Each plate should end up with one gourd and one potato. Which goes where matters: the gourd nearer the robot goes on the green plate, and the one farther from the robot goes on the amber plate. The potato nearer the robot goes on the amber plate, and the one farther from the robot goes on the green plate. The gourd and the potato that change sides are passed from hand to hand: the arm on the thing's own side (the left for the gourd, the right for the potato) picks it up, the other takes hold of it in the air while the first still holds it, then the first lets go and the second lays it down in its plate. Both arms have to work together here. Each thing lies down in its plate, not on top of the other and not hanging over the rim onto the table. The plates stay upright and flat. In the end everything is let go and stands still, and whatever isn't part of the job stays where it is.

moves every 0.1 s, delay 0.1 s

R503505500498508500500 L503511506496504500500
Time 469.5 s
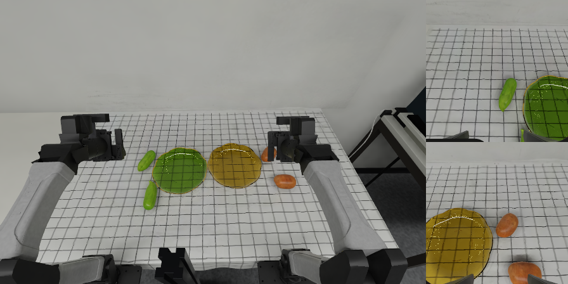C549 R561649360499568574600500501072 L411645360497566575600500504075

R507509500496515500500 L505521512492507500500
R514518500492530502500 L510544524482514501492
R518527499488541503500 L514564531475520502492
R521534500486550505500 L517576535471524504494
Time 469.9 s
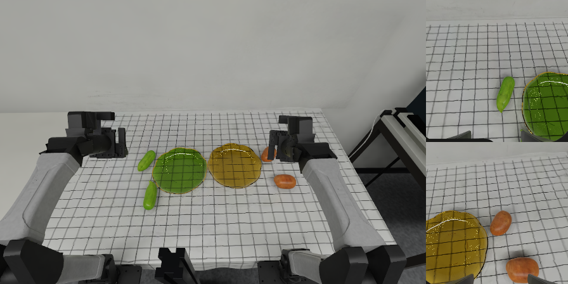C549 R563651360510571570599501485072 L413651365502573569600500497066

R524534500488555506500 L518576534471526505500
R524531502491557507500 L517559529478524505500
R523529503494558507500 L514545523484520505500
R523529504496558509500 L508525512491513503500
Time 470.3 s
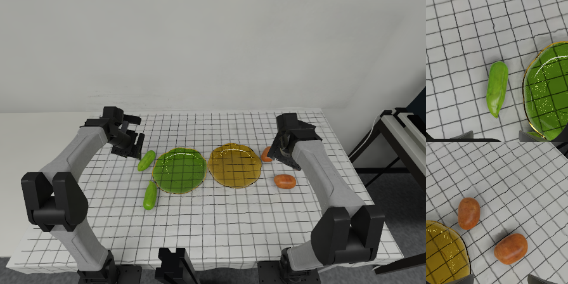C549 R567661358536583543579497439072 L417673375511590542597500475062

R525530504497559510500 L505513506496508502500
R524531504499559511500 L502508500497505501500
R520532504500558511500 L502508499497503500500
R515528504502549510500 L503510498496503500500
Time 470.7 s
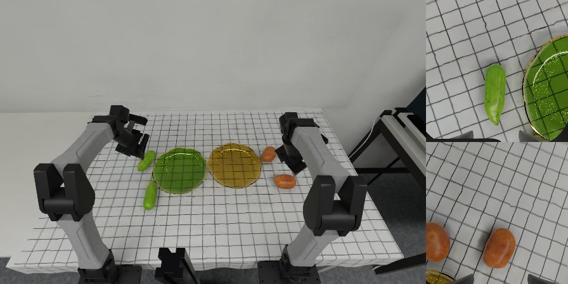C549 R574669359544589512533496406072 L417675377512592538595501468062

R510524504503540509500 L503510497496502500500
R503516503502525507500 L503510498497502500500
R499511502501515505500 L502507498
R497509501499508504500 L501505498
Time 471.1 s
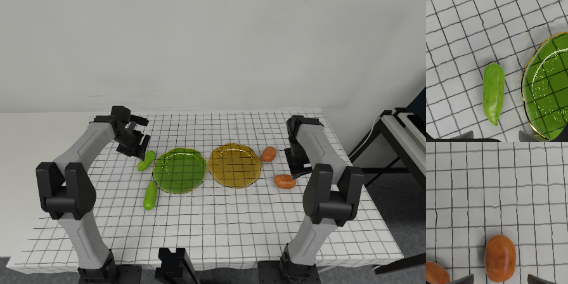C549 R578674360541591499498500400072 L418677377513592536594501466062

R498508499498505503500 L500503499
R499509498497503503500 L500503499
R499509497497502503500 L500502499
R499508498497502502500
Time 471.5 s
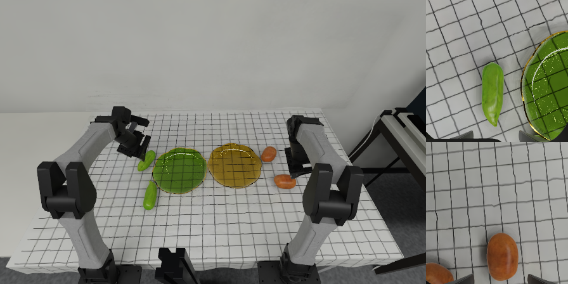C549 R578675361539592498493501400072 L418677377513592536594500465062

R500505498
R500503499
hold
hold
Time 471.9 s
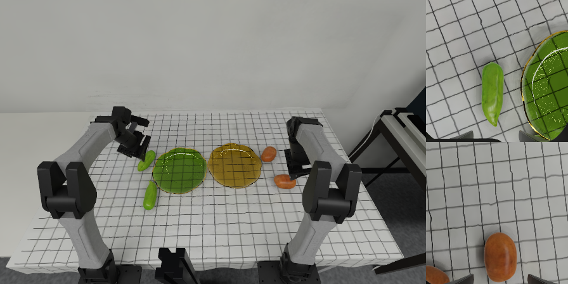C549 R578676360538593496492499400072 L418677377513593536594500465062

hold
R501509499 L501513507
R502519499500498500500 L502524515500499500500
R502529496 L502537518
R501537488496497500500 L501542515498497500500
R500537487495497500500 L500539507498497500500
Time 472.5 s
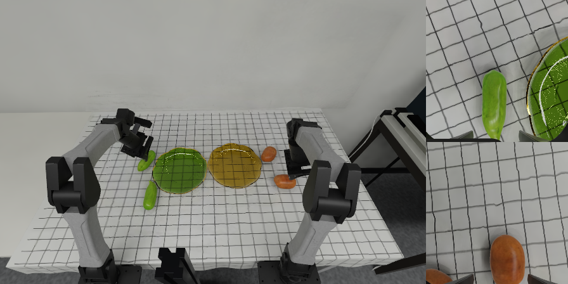C549 R579681363538592500491503400072 L419685382513592537594501465062

R499535488495496500500 L500538501498497500500
R500532489495497500500 L500532497498498500500
R500530488495497500500 L500527497498498500500
R500527489495497500500 L499518497498498500500
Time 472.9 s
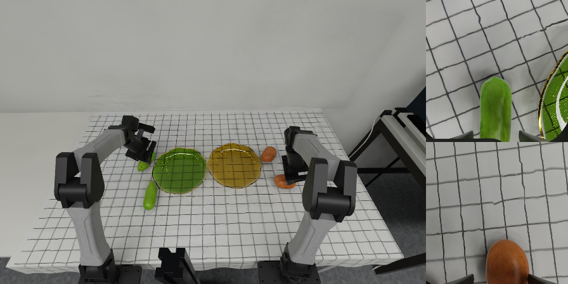C549 R579690362538592500492503400072 L419696384513592537594500465062

R500525491496497500500 L499511497
R499519491496498500500 L499507497
R499513490495498500500 L499506498
R499509491496498500500 L499506498
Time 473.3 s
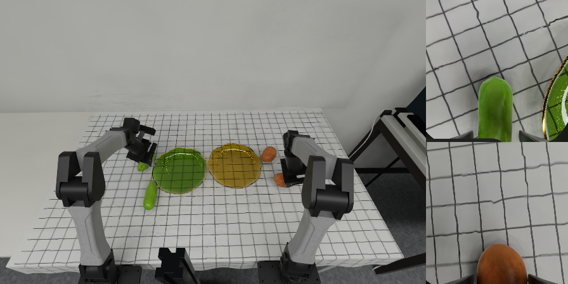C549 R579695362538592499493502400072 L419698384513592536594500465062

R499508491497498500500 L499505497
R499507491497498500500 L499504498
R499507491497498500500 L499502499
R499505493497498500500
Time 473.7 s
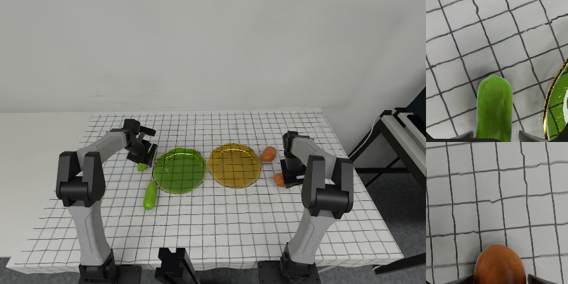C549 R579696361538593498493501400072 L419699384513593535594500466062

R500503496
R500502498
R500502498
hold
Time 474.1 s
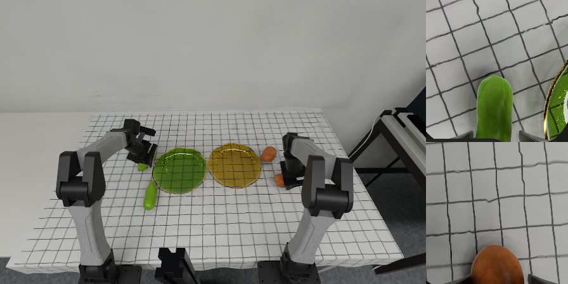C549 R579697360538593497494499400072 L419699384513593535594499467062

hold
hold
hold
R500500500500500500461 L500499500500500500460
R500500500500500500461 L500500500500500500460
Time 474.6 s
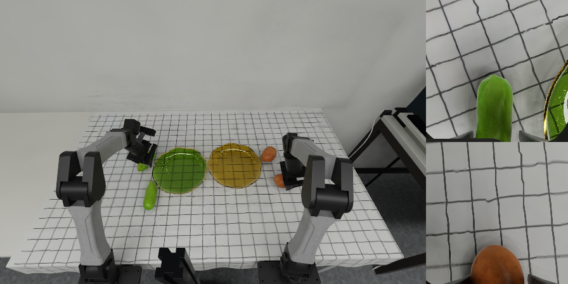C549 R579697360538593497495499400067 L419699384513593535594499467054

R500500500500500500473 L500499500500500500470
R500500500500500500475 L500499500500500500483
R501489507500500500475 L500499500500500500483
R503478515500500500475 L500499501500500500483
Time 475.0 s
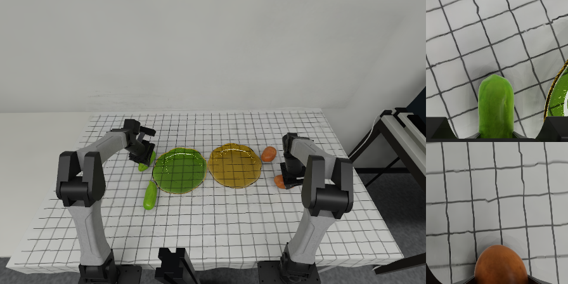C549 R579697360538593497495498400059 L419699384513593535594499467035

R499456520502496500490 L500487509
R496437524505492499490 L500474517
R480442525506478500490 L503448518502499499490
R466454527507466500490 L506426516505498497490
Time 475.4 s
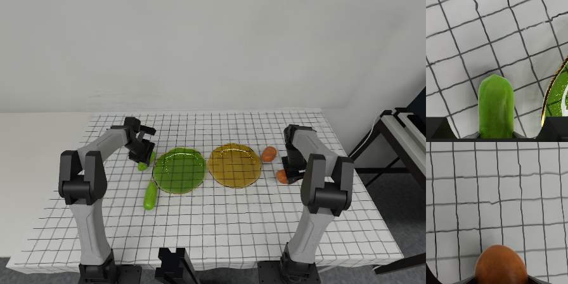C549 R579687362537593494499494400059 L419696383513594530594498467035

R453466520506455501490 L523422506503493486490
R448469516505451501490 L541426499501489476490
R449471517505449502490 L558440493498486464490
R450474519504448502490 L569449493497484457490
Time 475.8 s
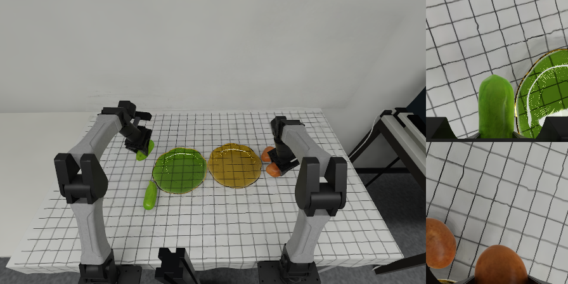C549 R565682367535593510540495408059 L425677383522594528596486475035

R450479523504448502490 L573454492495486451490
R450480526504447502490 L574453490495487447490
R449488526503448502490 L572455485494490444490
R449497525501448502490 L570455481493492442490
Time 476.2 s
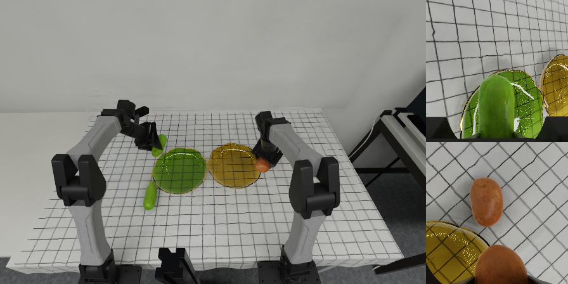C549 R552678372524593528580498440059 L444671385555576533583445490035

R453510521500453501490 L567456476491495442490
R457516519500457501490 L564457471487498442490
R467521514501467501490 L555460467483502448490
R476525510501476502490 L544466465478504454490
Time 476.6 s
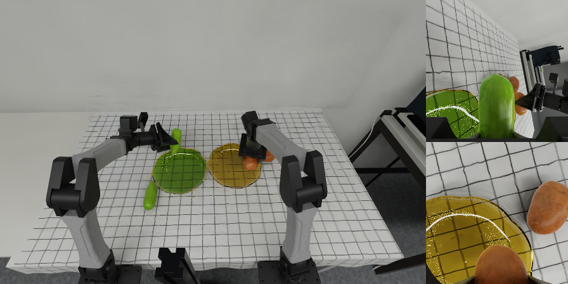C549 R540685378508593535598498481059 L464664386585530544541410483035

R485525504501485502490 L530474472476504466490
R491529495498491501490 L520486482474504475490
R492523493497495500490 L510500491477503486490
R492516495498497500490 L505502495483502492490
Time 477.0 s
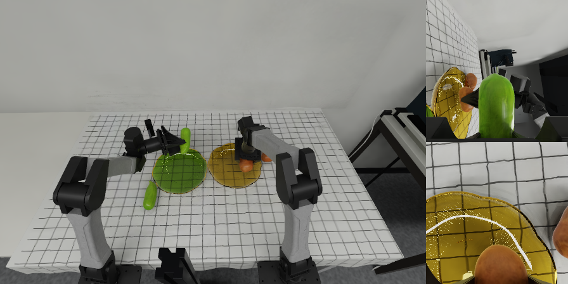C549 R537693381502593537600500495059 L474656380592502540506401490035

R491506498499497501515 L502499496491501496490
R491502499500497501515 L502496497496501498490
R492501499500497501514 L502498497
R492501498 L502498497
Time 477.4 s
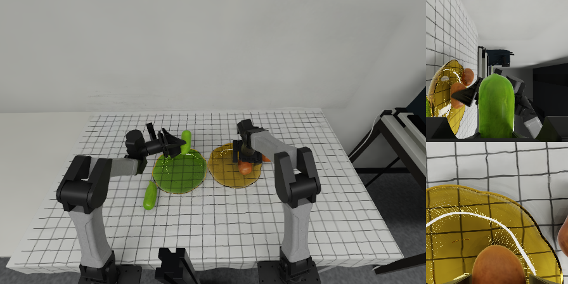C549 R537696380503593537600499495075 L474656379592502539501400501035

R489488505 L502498497
R487475513 L501498498
R487447515501499503500 L501499498
R487424515505499506500 L500498499
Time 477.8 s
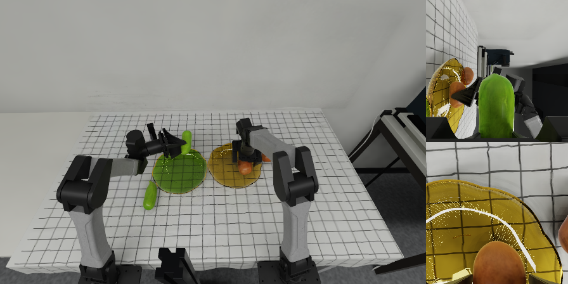C549 R536693379503595531600498497075 L475656379592502539501400502035

R478420507508500521500
R469426500509501536500 L500498499
R461438492506501548500 L500498499
R459445490505502555500 L500498499
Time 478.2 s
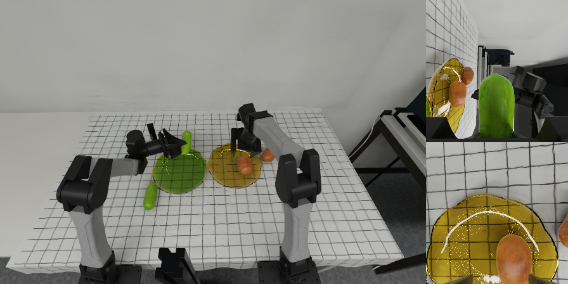C549 R530676381485593534599517498075 L475656379592502539501400503035

R455458487502501558500 L500498499
R450467482497499560500 L500498499
R448469479495497560500 L500498500
R449465477494496561500
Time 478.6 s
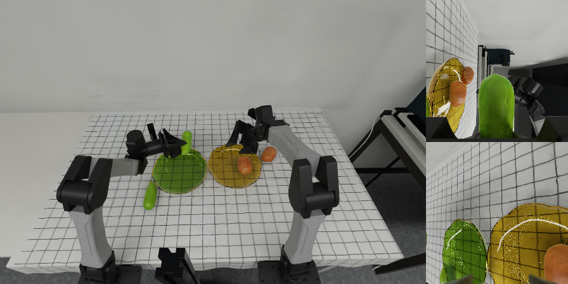C549 R518669383440567544575566501075 L475656379592502539501400503035

R449461476491496560500 L500498500
R450461475487495558500 L500498500
R451470479480493546500 L500498500
R449491485472491534500 L500498500
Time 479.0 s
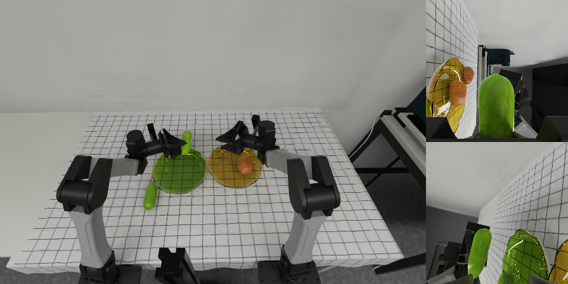C549 R503658383413512547524595520075 L475656379592502539501400503035

R459504494472494520500
R472502501479498511500
R486492506489501506500
R493486509496502504500
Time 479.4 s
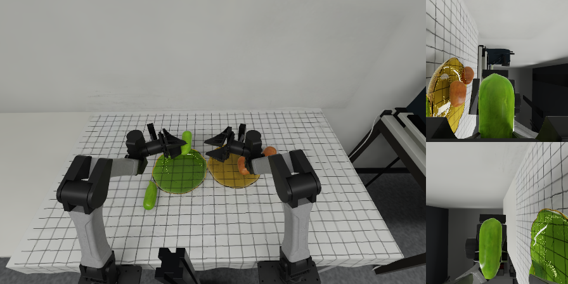C549 R491661379408503538503600499075 L475656379592502539501400503035

R496485509499502503500 L500498500
R496486508501502503500
R496487508
R496488508
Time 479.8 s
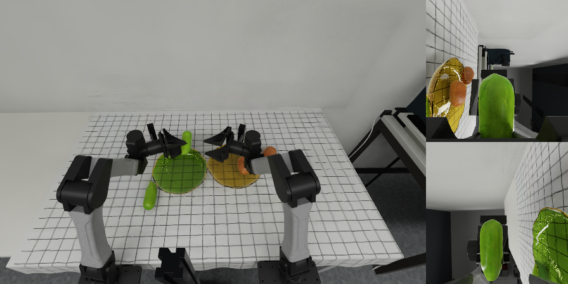C549 R491660379408503539501600496075 L475656379592502539501400503035

R496491506
R497494503
R498498501
hold
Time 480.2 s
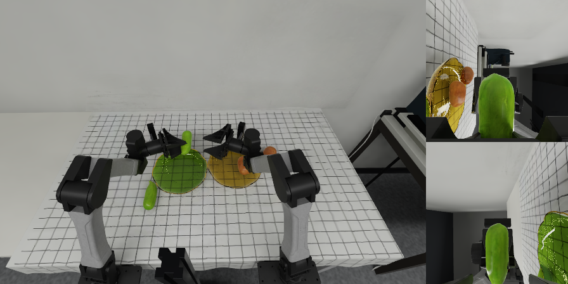C549 R490657381408501540500600497075 L475656379592502539501400502035

hold
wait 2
L511500499
L522500497
L534500496
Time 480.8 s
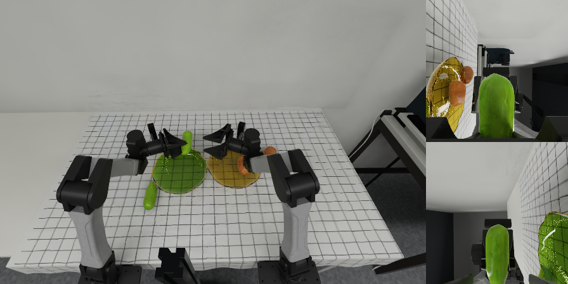C549 R489657381408501540500600497075 L477656378593502537501400502035

L538500497500497500490
L535500500500495500490
L531500502500493500490
L524500504500493500490
